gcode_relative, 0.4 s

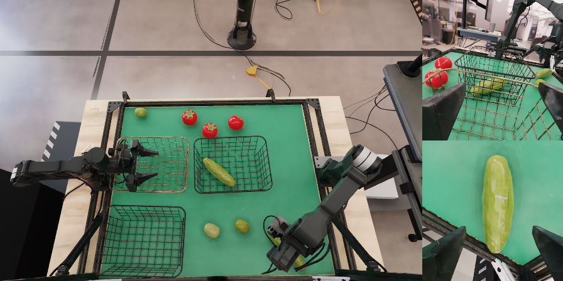R -266 -248 85, -10 -9 -99, 65 -76 0, 72. L 13 216 164, 5 -100 -7, -98 -6 17, 80. Camera -309 12 1033, 43 0 -90, -2 -100 -1

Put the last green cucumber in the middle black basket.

T1 G91 G1 X-2.4 Y-2.4 Z-9.0 A-0.1 B0.0 C-0.3 S73.0
